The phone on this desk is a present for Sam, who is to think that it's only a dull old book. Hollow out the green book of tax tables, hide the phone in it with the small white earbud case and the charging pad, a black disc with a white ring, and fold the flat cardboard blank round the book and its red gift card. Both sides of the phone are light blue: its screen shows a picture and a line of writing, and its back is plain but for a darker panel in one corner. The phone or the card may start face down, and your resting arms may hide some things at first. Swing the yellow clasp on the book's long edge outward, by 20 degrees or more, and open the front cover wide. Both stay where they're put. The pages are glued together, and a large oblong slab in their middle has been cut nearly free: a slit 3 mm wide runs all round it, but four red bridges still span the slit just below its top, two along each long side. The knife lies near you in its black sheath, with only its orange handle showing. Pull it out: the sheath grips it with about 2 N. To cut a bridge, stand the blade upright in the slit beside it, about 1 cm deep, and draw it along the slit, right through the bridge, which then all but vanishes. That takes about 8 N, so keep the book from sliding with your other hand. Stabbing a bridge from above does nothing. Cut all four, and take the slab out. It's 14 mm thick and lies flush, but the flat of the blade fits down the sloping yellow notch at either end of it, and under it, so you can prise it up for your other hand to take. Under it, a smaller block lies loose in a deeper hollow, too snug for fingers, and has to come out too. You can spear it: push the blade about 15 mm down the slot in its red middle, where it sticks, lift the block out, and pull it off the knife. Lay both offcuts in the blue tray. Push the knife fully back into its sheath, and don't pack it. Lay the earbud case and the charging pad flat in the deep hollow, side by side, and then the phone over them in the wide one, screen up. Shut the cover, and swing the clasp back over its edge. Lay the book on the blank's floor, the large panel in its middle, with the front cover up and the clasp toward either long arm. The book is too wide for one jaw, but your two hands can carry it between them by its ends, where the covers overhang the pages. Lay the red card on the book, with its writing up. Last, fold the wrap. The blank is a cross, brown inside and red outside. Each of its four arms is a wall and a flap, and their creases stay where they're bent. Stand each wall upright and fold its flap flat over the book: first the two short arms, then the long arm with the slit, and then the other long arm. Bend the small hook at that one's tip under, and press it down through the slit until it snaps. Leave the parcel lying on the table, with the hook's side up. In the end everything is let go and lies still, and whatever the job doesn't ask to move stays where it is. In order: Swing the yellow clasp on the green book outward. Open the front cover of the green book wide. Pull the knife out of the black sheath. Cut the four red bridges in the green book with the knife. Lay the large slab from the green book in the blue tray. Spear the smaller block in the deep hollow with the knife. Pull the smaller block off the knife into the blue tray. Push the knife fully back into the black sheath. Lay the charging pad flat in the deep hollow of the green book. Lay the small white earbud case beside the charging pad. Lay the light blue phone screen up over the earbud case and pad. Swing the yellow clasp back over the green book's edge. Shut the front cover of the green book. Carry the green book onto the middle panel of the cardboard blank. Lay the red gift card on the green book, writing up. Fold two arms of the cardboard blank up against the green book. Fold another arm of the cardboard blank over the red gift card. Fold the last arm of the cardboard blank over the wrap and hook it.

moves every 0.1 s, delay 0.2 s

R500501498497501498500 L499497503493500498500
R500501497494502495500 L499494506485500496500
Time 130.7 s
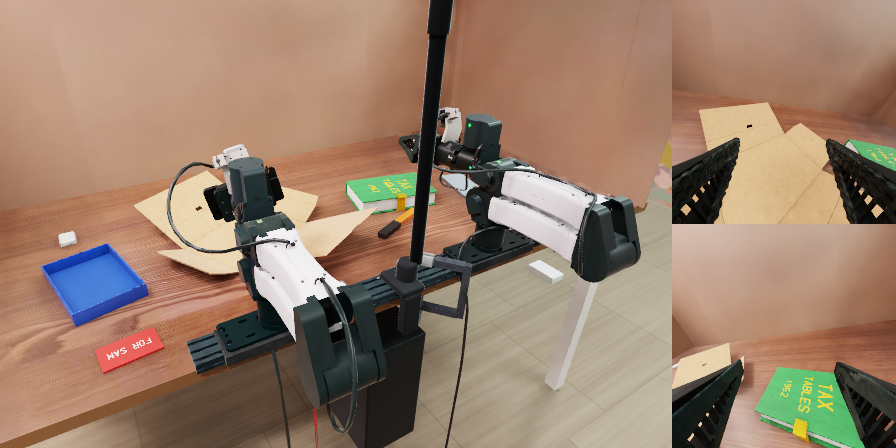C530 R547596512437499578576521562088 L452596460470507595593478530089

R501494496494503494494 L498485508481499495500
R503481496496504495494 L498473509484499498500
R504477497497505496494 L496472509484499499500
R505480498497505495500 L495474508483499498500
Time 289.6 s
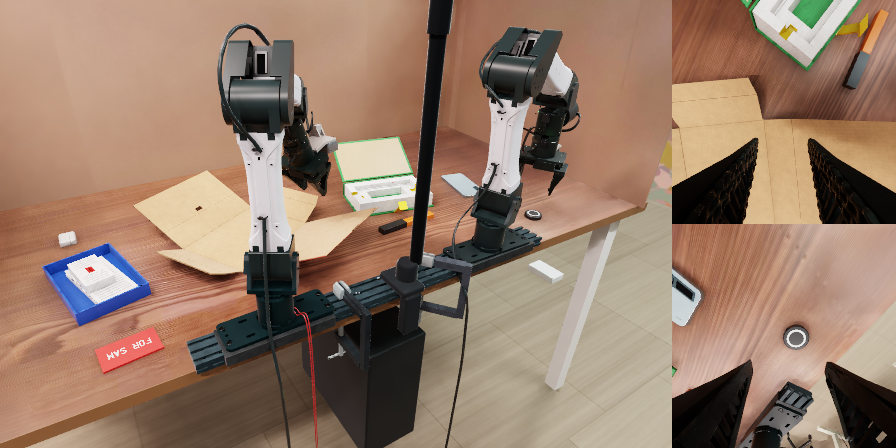C530 R624623506503599510587502451069 L485615488523593528582497443053

R501509494 L465482501509493500500
R501502495 L461483501509492500500
R502501496 L453484499509490501500
R502501496 L464484500509492501500
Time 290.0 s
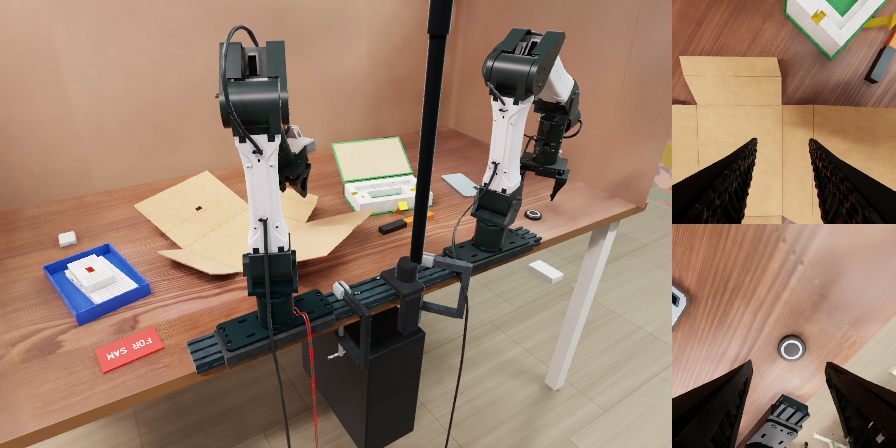C530 R625627505503599509588502453069 L473616487521593531587497451053

R502501496 L464483500509493502500
R501501496 L461483500509492502500
R501501496 L452484499508490502500
R501500497 L463484500508492502500
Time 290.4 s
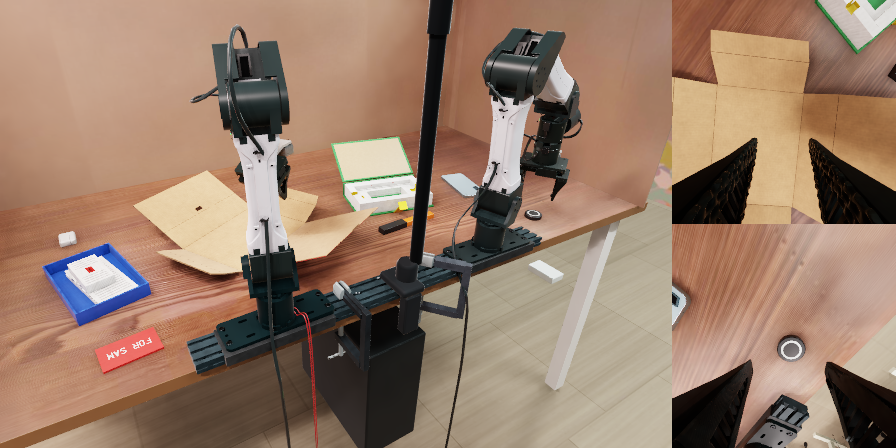C530 R625627505503599510588502453069 L462616485518592534592497460053

R501499498 L463485501508493502500
R501500498 L460486502508492502500
R501500498 L451487501507490503500
R501500498 L461487503507492503500
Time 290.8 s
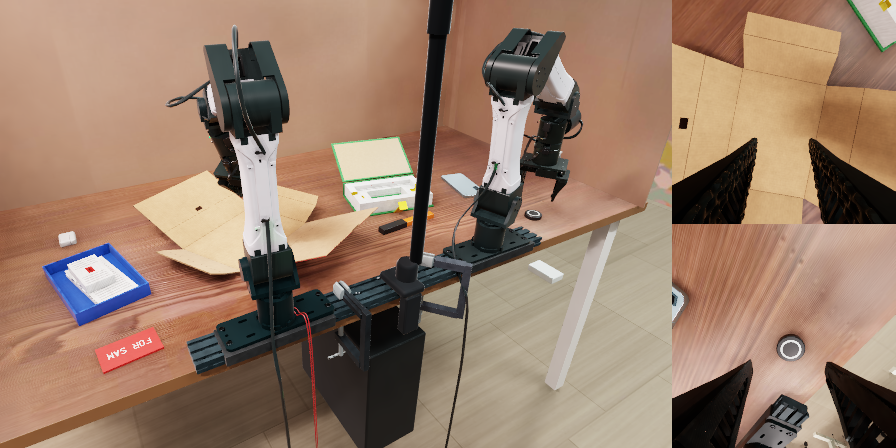C530 R625627505503600509588502453069 L451616483515592537595497469053

R501499498 L459485505507492503500
R501500498 L455483506508492504500
R501499498 L446484505508490504500
R501499498 L458483505508492504500
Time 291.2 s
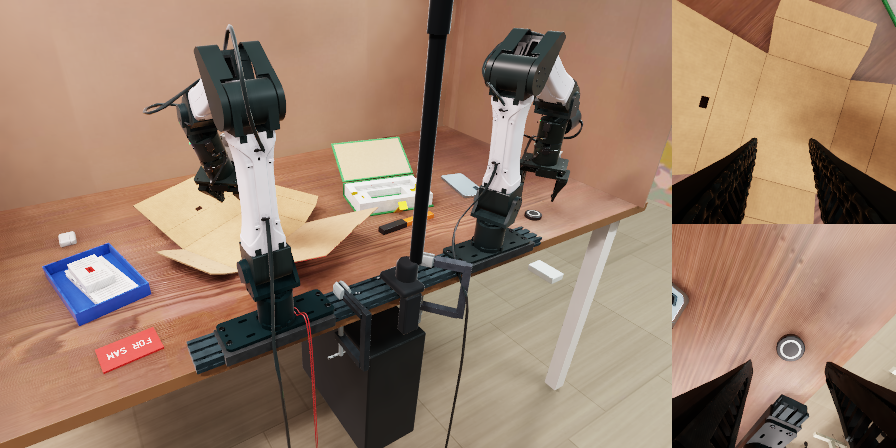C530 R625627505503600509588502453069 L440618481512592537597496478053

R501499498 L457483505508492505505
R501499498 L454482505507491505505
R501499498 L445483504507489505500
L456483503507492505500
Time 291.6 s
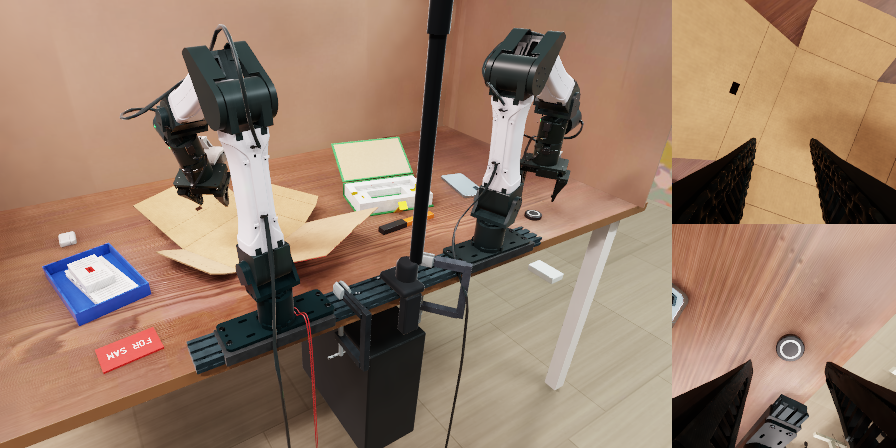C530 R625627505503600509588502453069 L428619481508592539599497487057

L456483502507492505500
L452483502507491505500
L444483501507489505500
L455483501506491505500
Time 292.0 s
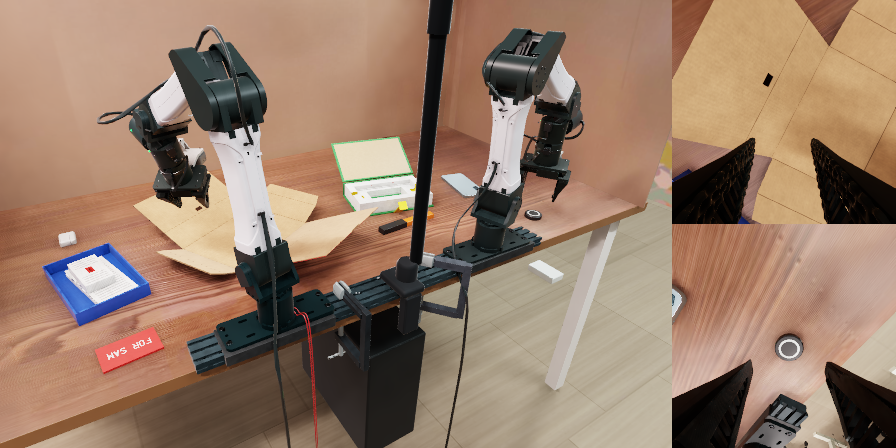C530 R625627504503600509588502453069 L417620480505591540600497496057

L455483501506491505500
L451482501506490505500
L444483499506488505500
L455483498505490505500
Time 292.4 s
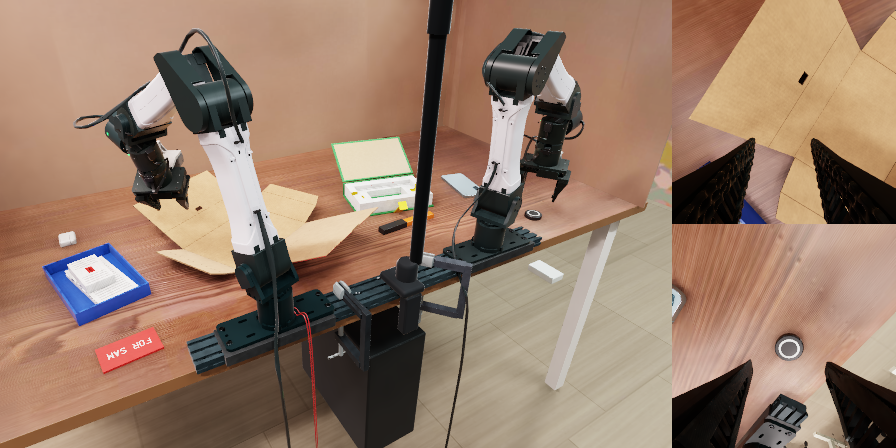C530 R625627504503600509588501453069 L405621479501591542600497505057

L456483498505490505500
L452483497505489505500
L444484495504487504500
L455484494504489504500
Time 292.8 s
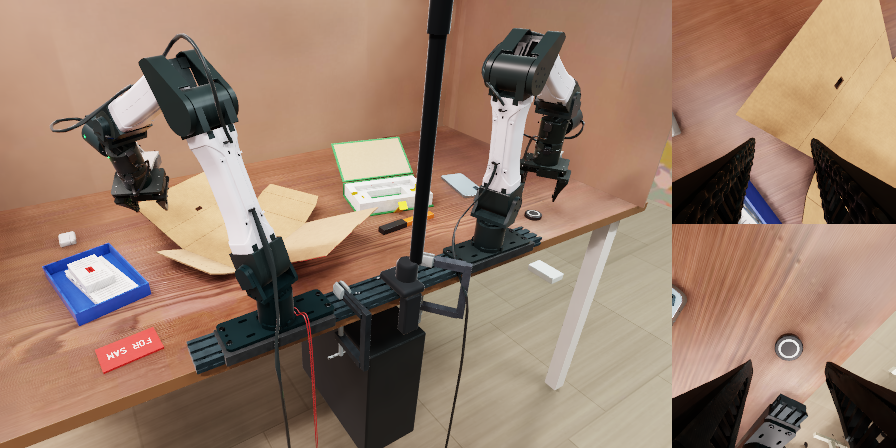C530 R625627504504599510588501453069 L393621479496590543599498513057

L455484495504489504500
L452483494504488504500
L443483493504486505500
L455484492503488504500
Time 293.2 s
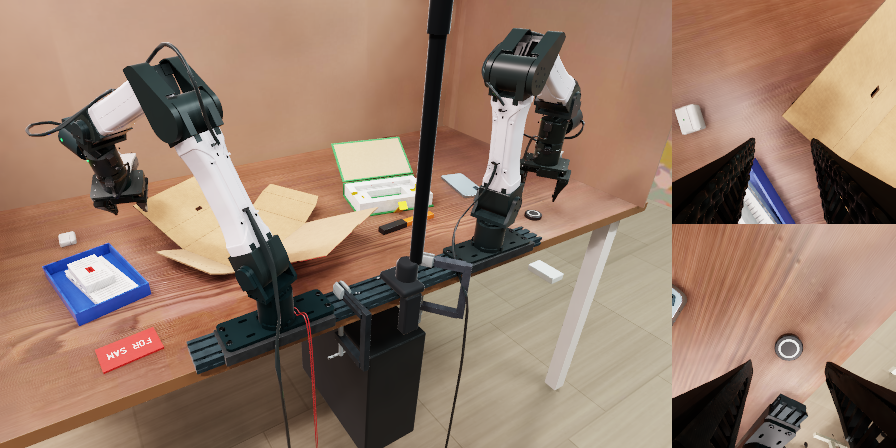C530 R625627504504599510588501453069 L381622478493590543598498521057

L455484491503488504505
L451484491503487504505
L443484490503485505500
L454485489502487505500
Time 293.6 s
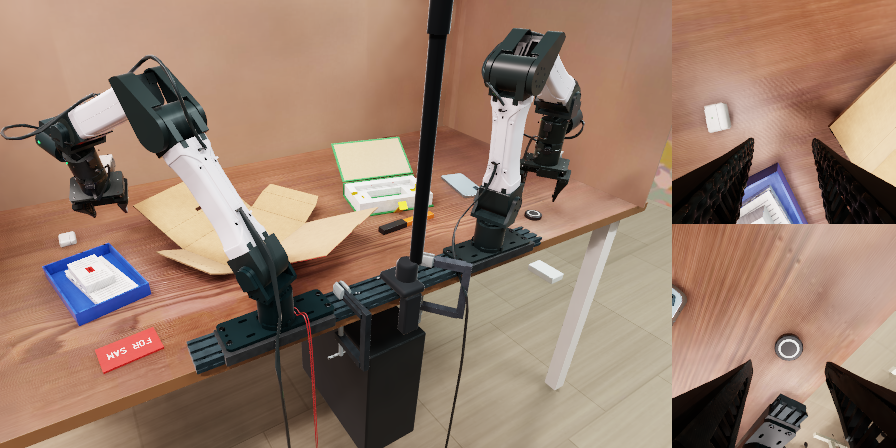C530 R625627504504599510588501453069 L370623477489590543595497530061

L456486489502488505500
L458486490502489505500
L456486490502489505500
L460488487502489504500
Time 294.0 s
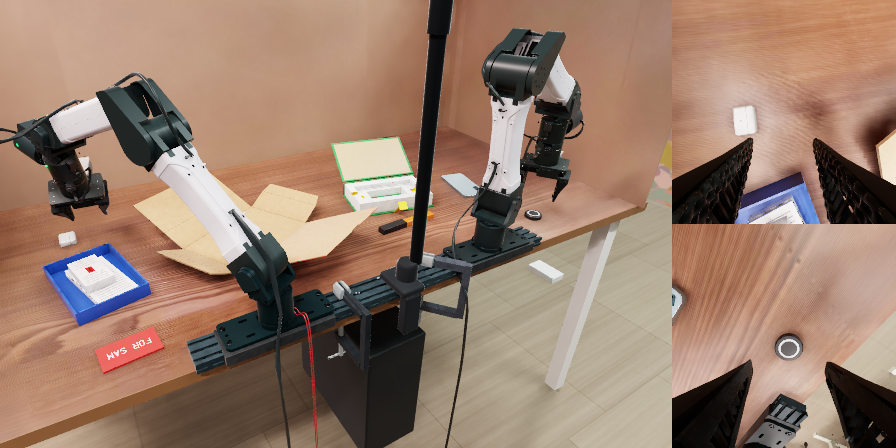C530 R625627504504599510588501453069 L358624476485589542592497539061

L469486488502491505500
L476488490502492505500
L480490491501494505500
L480492492501494506500
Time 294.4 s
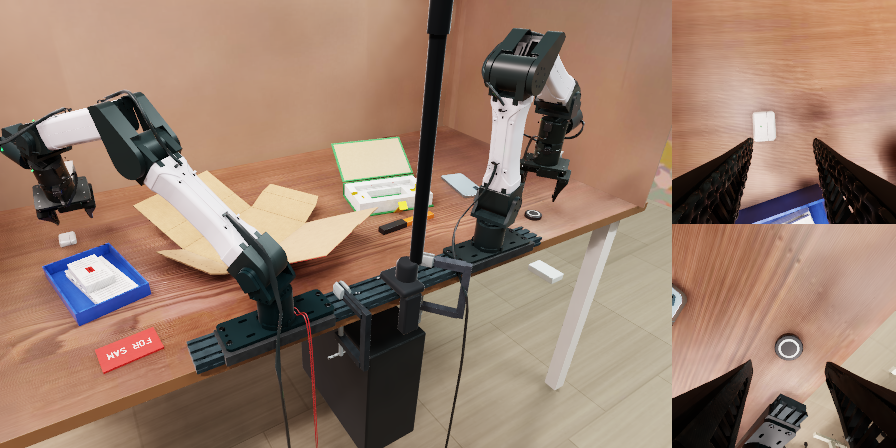C530 R625627504504599510588501453069 L352626475483590541590496544061

L479492492502495506500
L481492491502495505500
L483495491501495504500
L482496491501495504500
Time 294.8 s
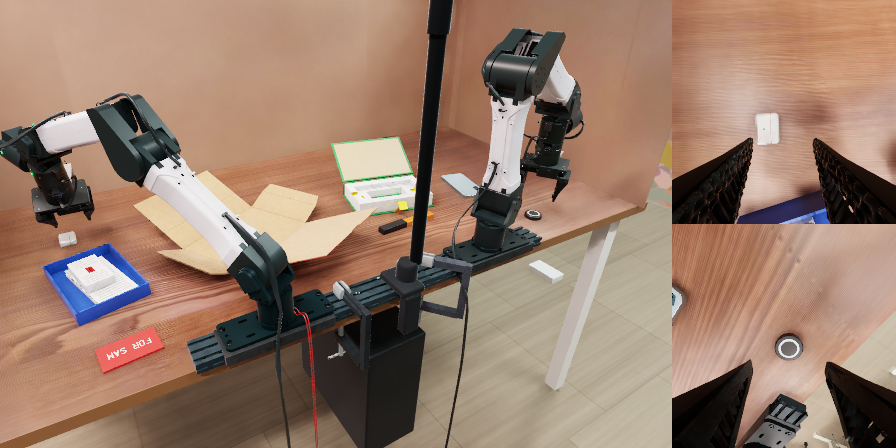C530 R625627504504599510588501453069 L351628475482589541589497545061

L483494491501495505500
L483490491501495505500
L484487490501495505500
L486488489501495504500
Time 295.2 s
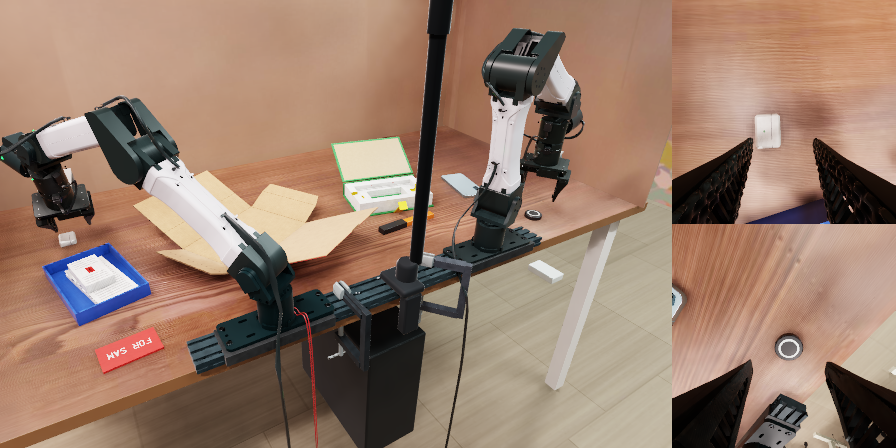C530 R625627504504599510588501453069 L350631476481589541589497546061

L486488490501495504500
L486488490501495504500
L486488490501496504500
L486488490501496504500
L486488490501496504500
L486488490501496504500
L486488490501496504500
L486488490501496504500
L487488491501496504500
L490488495501497504500
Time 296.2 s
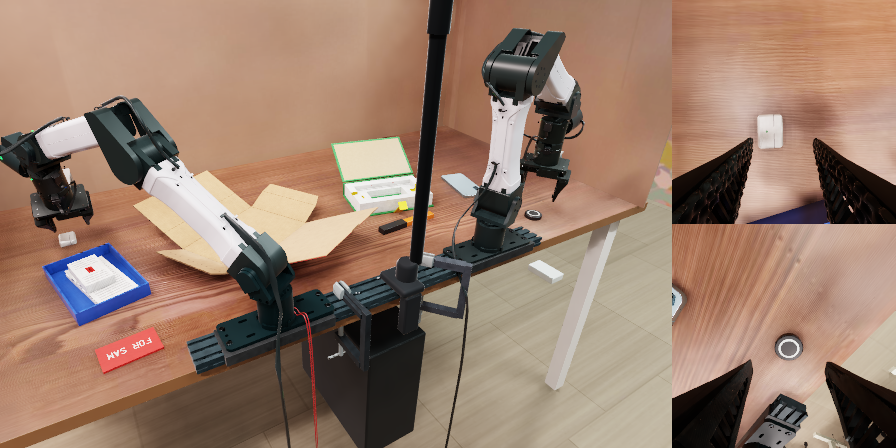C530 R625627504504599509588501453069 L349631474481589541588497547061

L494488500501499503500
L497489502
L497489502
L497489502
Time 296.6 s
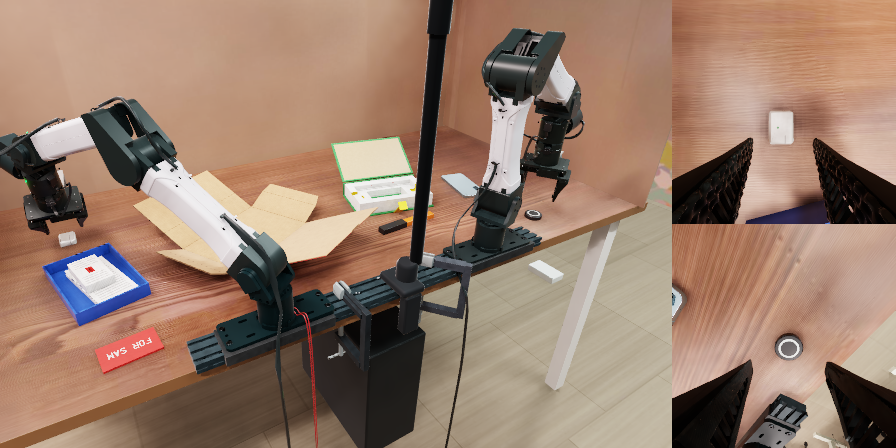C530 R625627504504599509588501453069 L347630472479589540587499549061

L497489502
L497489502
L497489502
L497489502
L498490502
L499491501
L499492501
L499492501
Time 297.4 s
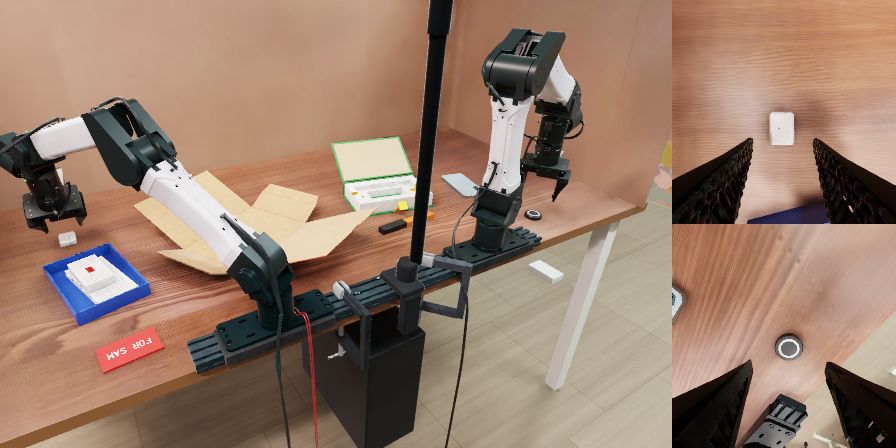C530 R625627504504599509588501453069 L347630473478589541587499549061

R500511499 L497502503501499502500
R500520498 L496510505
R500524497 L498517505500498501500
R499518498 L504520501
R499517499 L506524500498499496500
R501516500 L505524500498499497500
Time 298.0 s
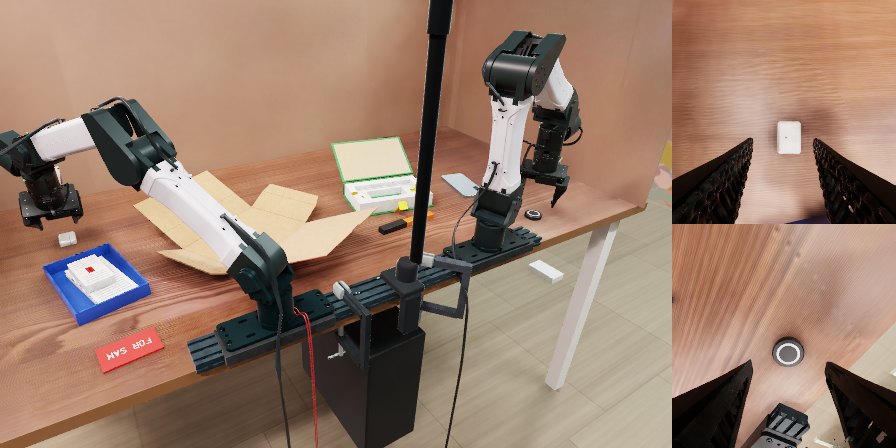C530 R625632504505599510588501452069 L343630474473587542586502551061

R500517500 L504523501499500497500
R499515499 L506521500498500497500
R499513499 L506520500499500497500
R500513500 L505519501
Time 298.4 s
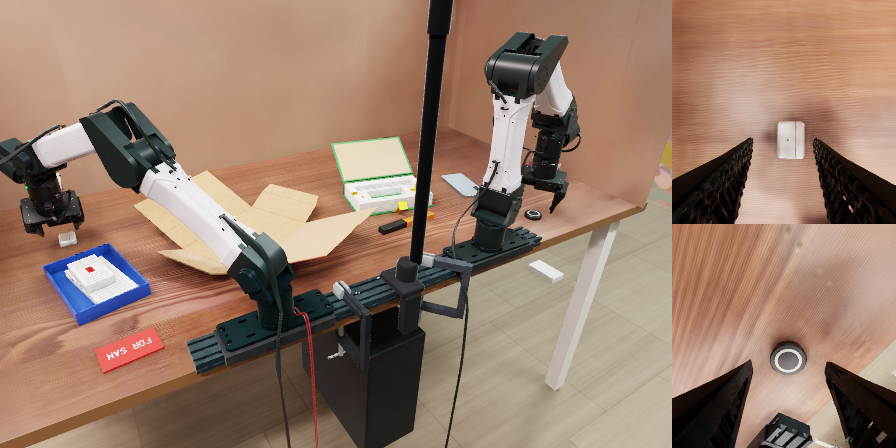C530 R625636504505599510588501452069 L343634474473587542586502551061

R500514500 L506519501499500497500
R500514500 L507521501498500497500
R499512499 L507519501498500497500
R499509499 L507516501499500497500
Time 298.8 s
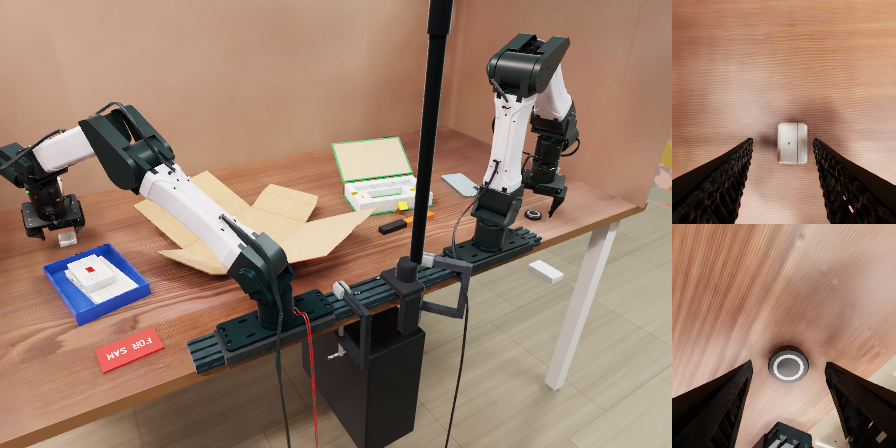C530 R625639504505599511588501452069 L342636474473587542586502551061

R499506500 L507513501499500497500
R500505500 L507512501499501497500
R500505500 L507512501499501497500
R500505500 L507511501499501497500
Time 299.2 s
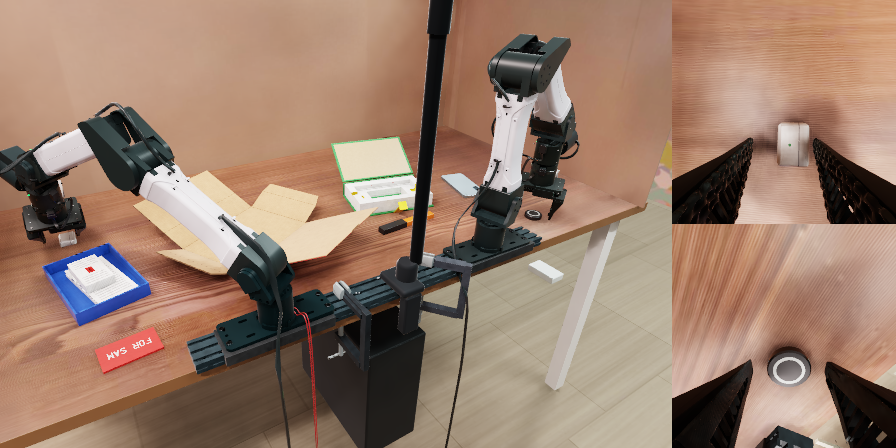C530 R625639504505599510588501452069 L342637474473587541586502552061

R500505500 L507510501
R500505500 L507509501
R500505500 L507509501
R500504500 L507509501
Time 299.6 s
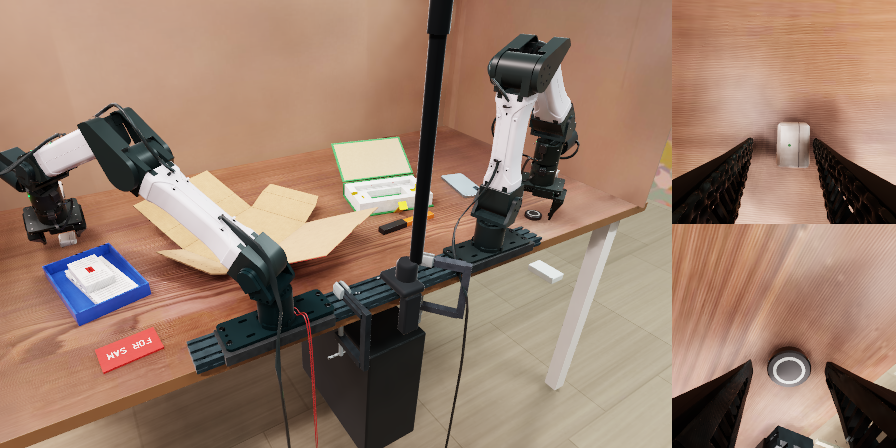C530 R625640504504599510588501452069 L342638474473587541586502552061

R500502500 L507509501
L507509501
L507509501
L506507502
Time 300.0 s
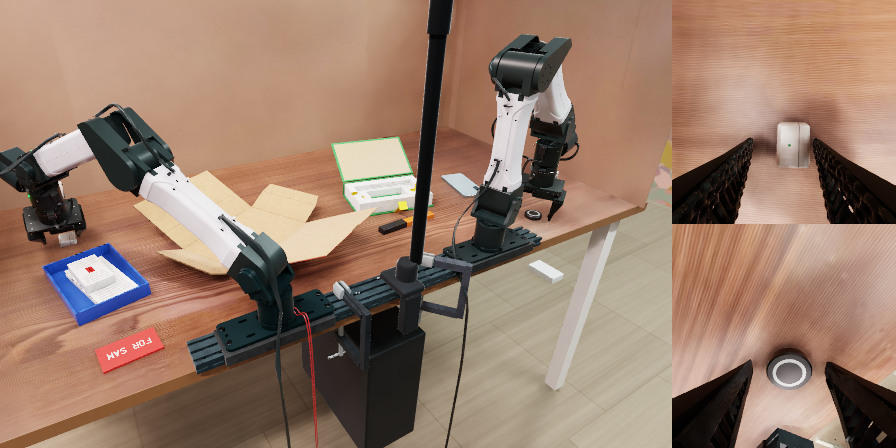C530 R625640504504599510588501452069 L343638474473587541586502552061

L504504502
L502502503
L502500503
L501500503
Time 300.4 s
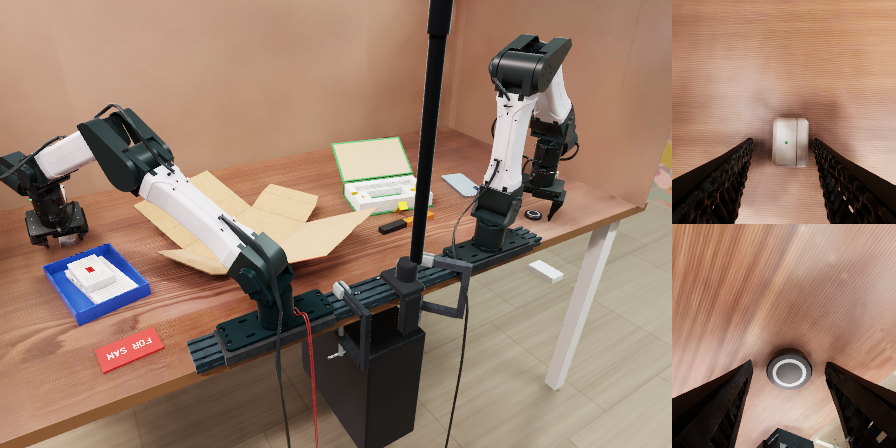C530 R625640504504599510588501452069 L344640473475588540586501552061

L501499503
L501499503
L501499503
L501499503
L501499503
L501499503
L501499503
L501499503
R500502500500500501460 L501499503500500500460
R500501500500500501460 L501499503500500500460
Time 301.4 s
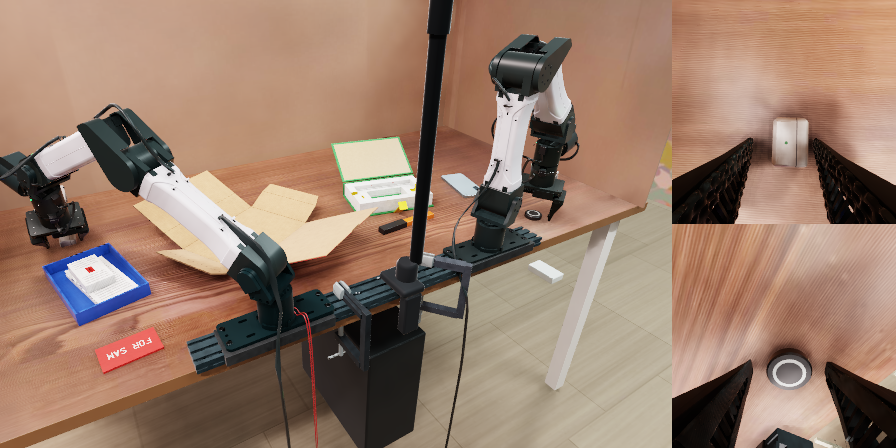C530 R625640504504599510588501453069 L344640473475588540586501552061

R499502499499500501460 L501499502500500500460
R498502499499500501460 L501499502500500500468
R498502499499499501460 L501499502500500500468
R498502499499500501460 L501499502500500500468
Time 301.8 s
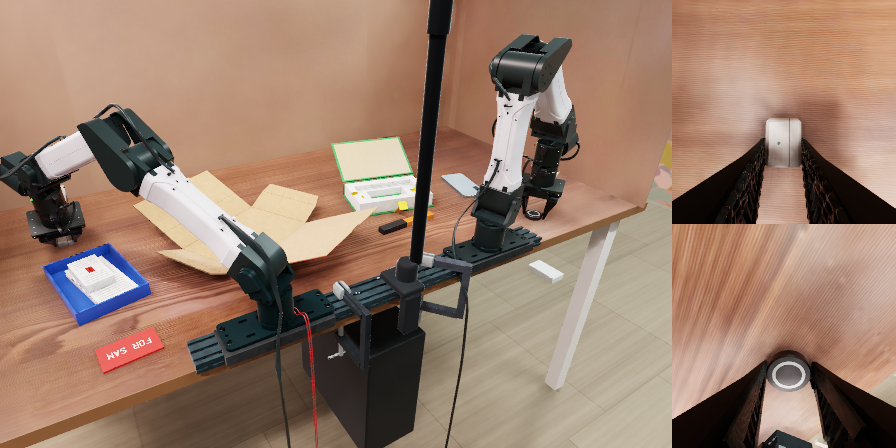C530 R626640504504599510588501453041 L344640474475588541586500552033

R498487499 L501485502
R498473498 L501470501
R497454502500499500490 L502451505
R503439512505497495490 L499434509502500504490
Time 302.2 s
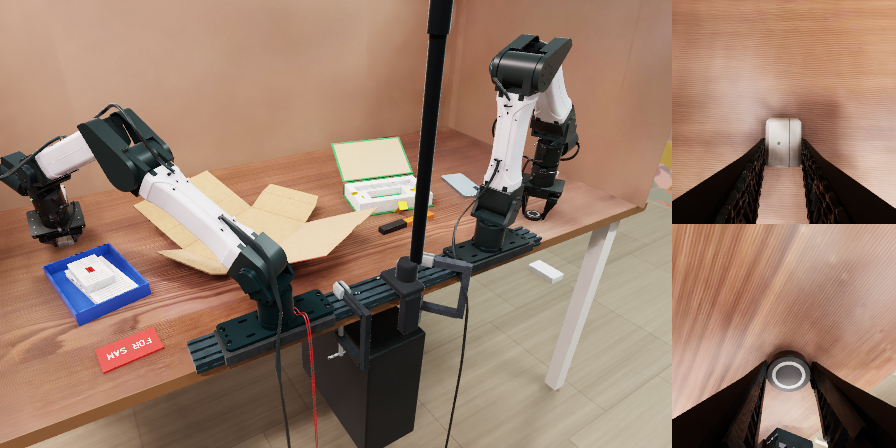C530 R623640501499600505588504453041 L346640473479589539586498551033

R495446522508494492490 L501433521503500507490
R481462523507491493490 L507439529503501508490
R472475519504491496490 L512448529502500507490
R469481518504492497490 L515448530503500507490
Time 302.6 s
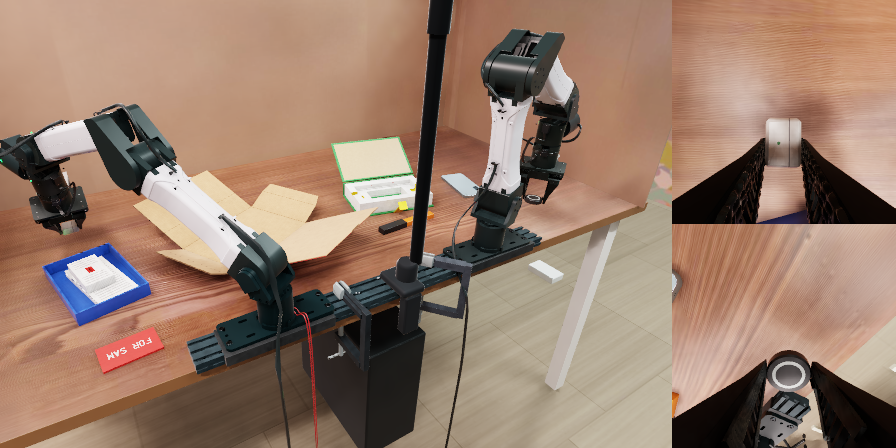C530 R619626503501600507591502458041 L350632478483591538587495550033

R466484518504492498490 L514444529503499509490
R461487517504491498490 L516442528503498509490
R473490510503496499490 L509448518503498508490
R471492508503496499490 L513454516503498506490
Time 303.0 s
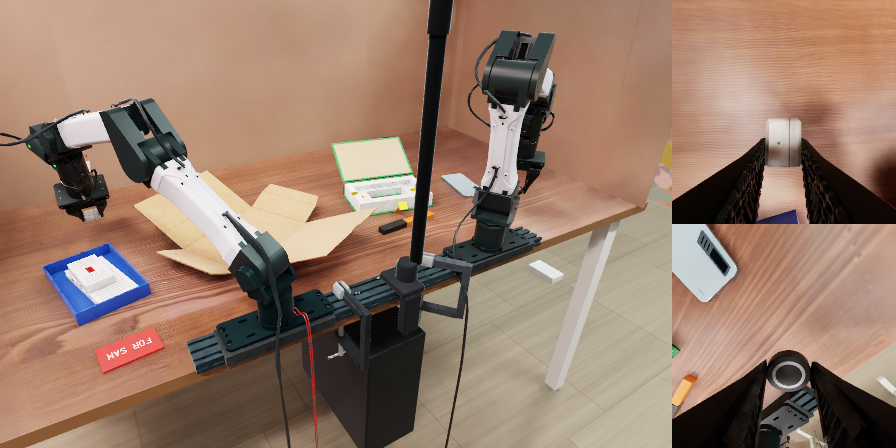C530 R608623508500600508596502471041 L358628489484591537588496547033

R465493508502495499490 L517459516502498505490
R457493510502492499490 L523458521502498505490
R471493506501496499490 L517459517502499506490
R472494505501497500490 L519459516503499505490
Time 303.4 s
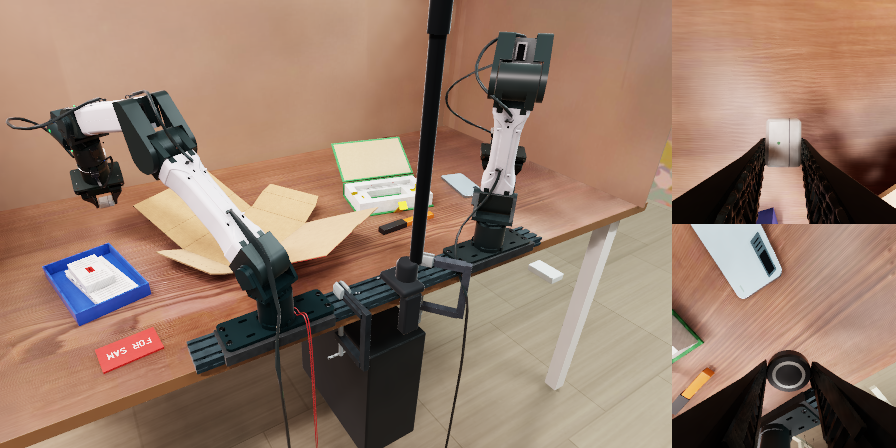C530 R598622512500600509598502482041 L365625496485592537589496546033

R467493507502495499490 L521460514502498505490
R459492511502492500490 L526459516502498505490
R472492509502496500490 L519460513503498505490
R472491511502497500490 L520460513503498505490
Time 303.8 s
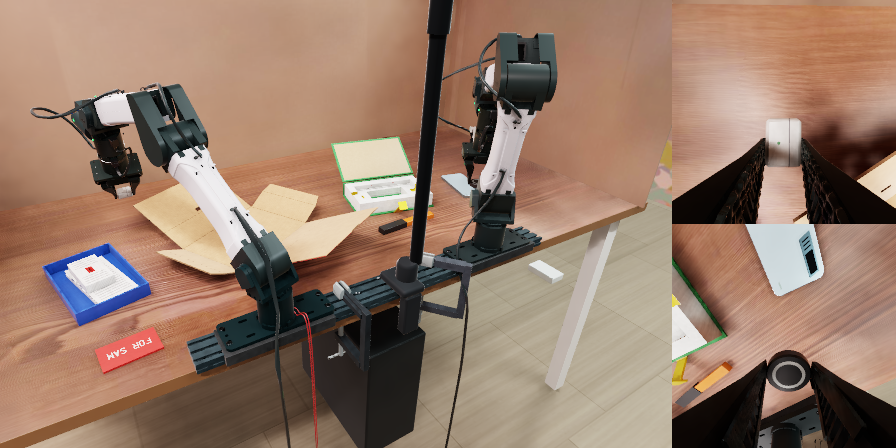C530 R587623513499600508600502492041 L374623503486592536589496545033

R467489515503495499490 L521461511502497505490
R458487519504492500490 L528461514502498505490
R471487516505496500490 L520462511503498505490
R471487516505496500490 L522461511504498505490
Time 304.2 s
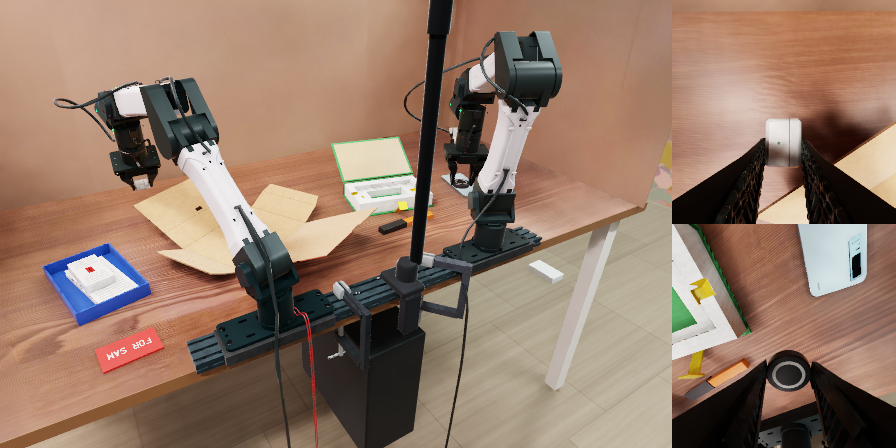C530 R577623515498600506600502502041 L383620509486593535590497544033

R465487518505494500490 L523462509503498505490
R456486521505492500490 L529461512503498505490
R469487517505495501490 L521462510504498505490
R469487517505496501490 L523463508504498505490
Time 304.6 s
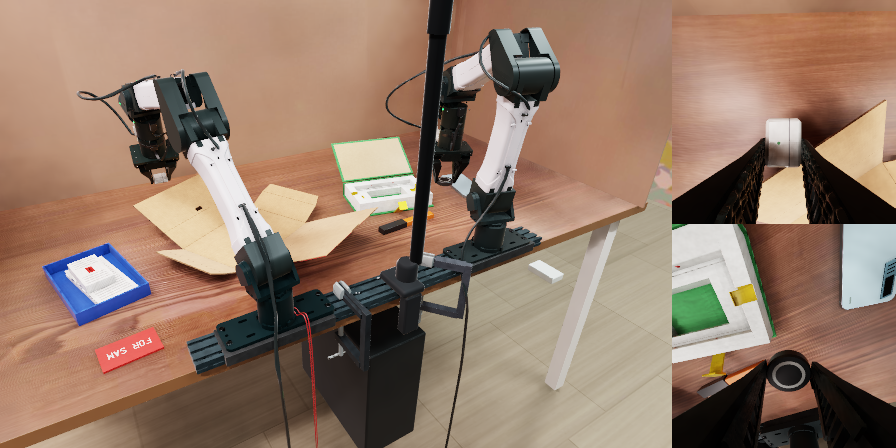C530 R567623518498600506599501511041 L393618514487593534591497542033

R464487517505494501490 L524464506504498505490
R454487519505491501490 L530463508504498505490
R467487515505494501490 L521463508505498506490
R469488515505495501490 L523463508505498506490
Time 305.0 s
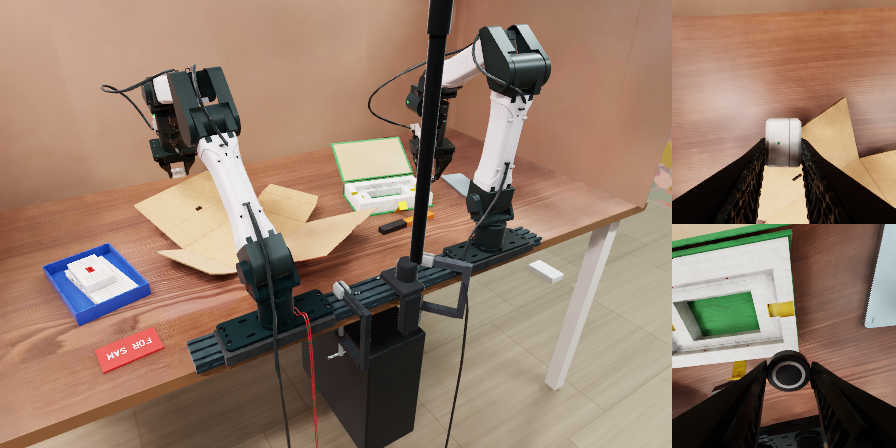C530 R557622521498600506598501521041 L404617518488594533591498541033

R467489515504495502490 L524464506505497505490
R460491516504492502490 L530464507505498505490
R470491513504495502490 L521465506506498505490
R479495510504497502490 L522465505506498505490
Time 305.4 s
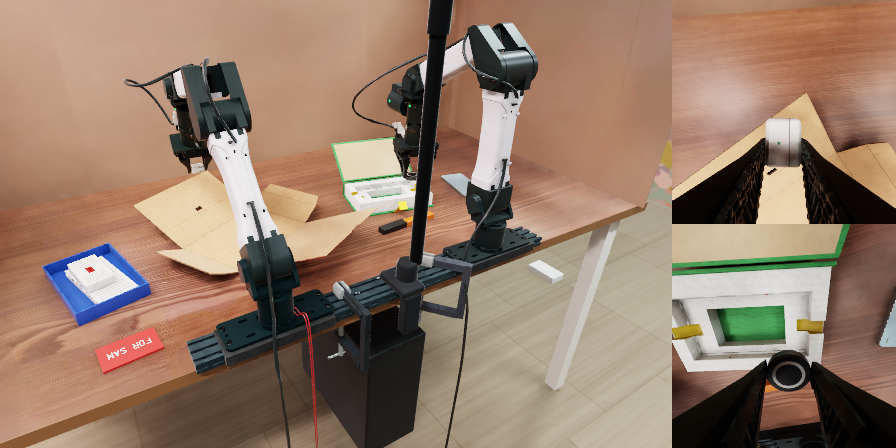C530 R547623524497600506596501529041 L417615522488594533592498538033

R484500509504499502490 L523466503506497505490
R484505508504498502490 L531466504506498506490
R487502505503499501490 L522466504507498505490
R492506501 L522466503507498505490
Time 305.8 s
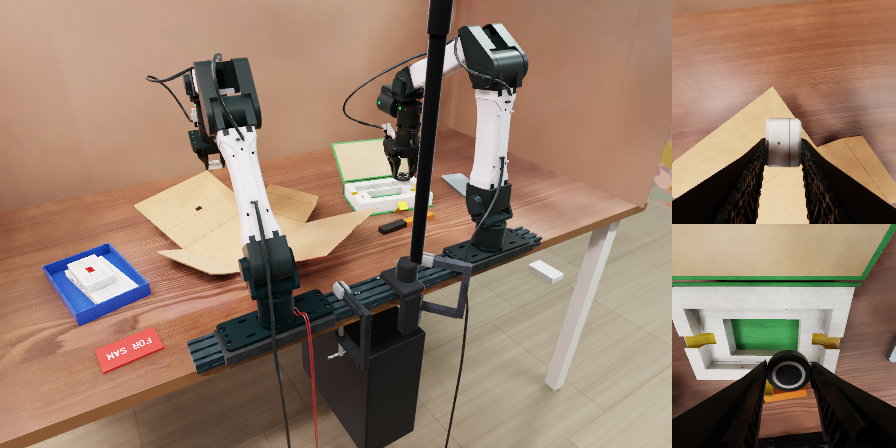C530 R544625527496600508595501531041 L426614524488594532593499537033

R494511500 L523467501507497505490
R496517498 L530467500507497505490
R497513495 L522467501507498505490
R497506495 L522468500507497504490
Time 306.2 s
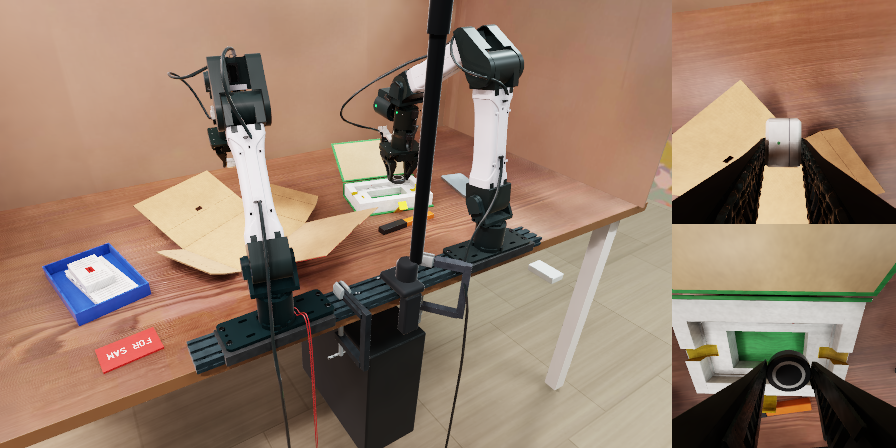C530 R542629528495599510595502532041 L437613525488594533593500536033

R496499497 L523469498507497504490
R496498498 L531470498507497504490
R496498498 L523469500508498504490
R496498498 L522470498508498504490
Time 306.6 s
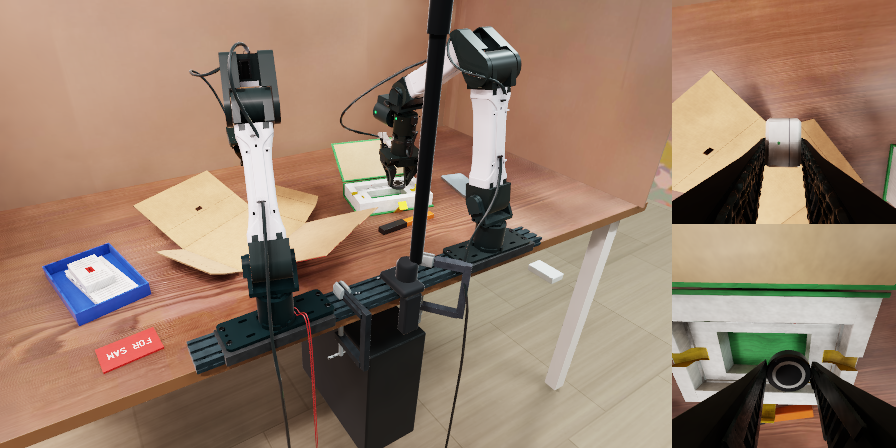C530 R543630528495599509595502532041 L449612525488594533594500534033

R496498498 L522471495508497504490
R496498498 L530472494508497504490
R497498498 L522471497508498503490
R499498499 L521471495509497503490
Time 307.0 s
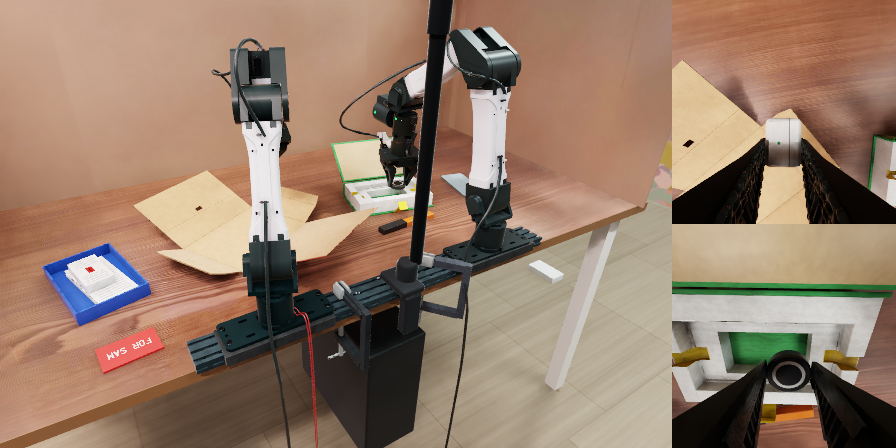C530 R542630527496599509595501532041 L460612524487593534595501533033

L521473493509497503490
L529473490509497504490
L521473494508498503490
L520473493509497502490
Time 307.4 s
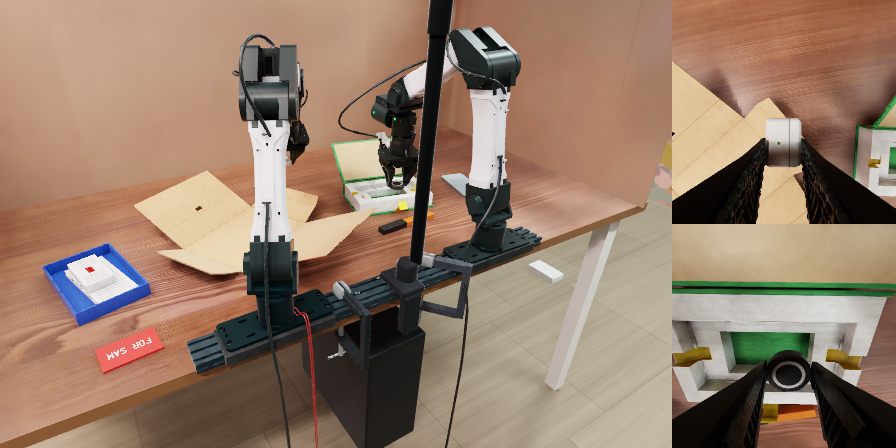C530 R542630527496599509595501532041 L471611522487593536595502531033

L520475490509497502490
L525475488509497503490
L521474492509498502490
R499498500 L514475493509497502490
